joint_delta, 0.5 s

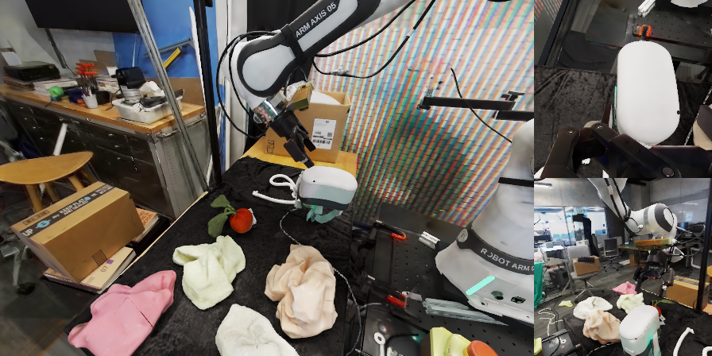R joints 4 21 1 -103 -12 83 -8, 449 -14 267, -63 -26 -73, -30 95 -7, 87. Camera 298 531 566, 40 -72 -56, -86 -50 3

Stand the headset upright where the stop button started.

R492468499390492580504499
